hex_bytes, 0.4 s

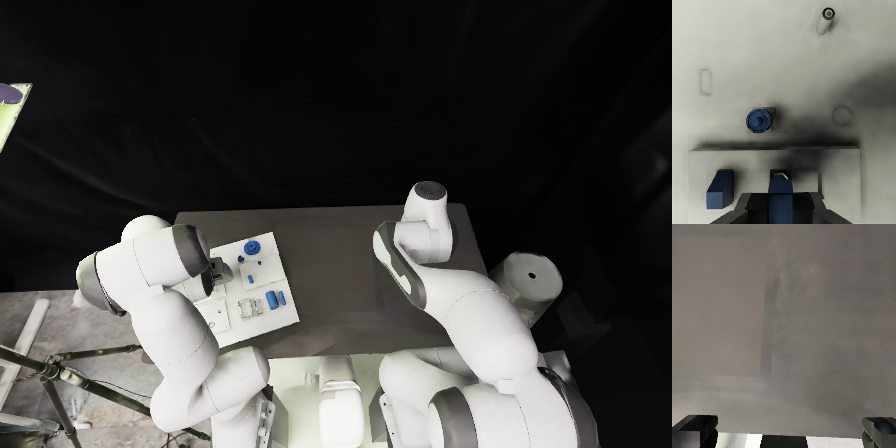R 213 897 522, 1 100 1, 100 -1 8, 78. L -438 1163 529, 0 100 0, 94 0 33, 12. Camera 1208, 1 82 57, 100 -1 0

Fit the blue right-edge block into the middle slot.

8008008008008008000007F7802866800800800EA7
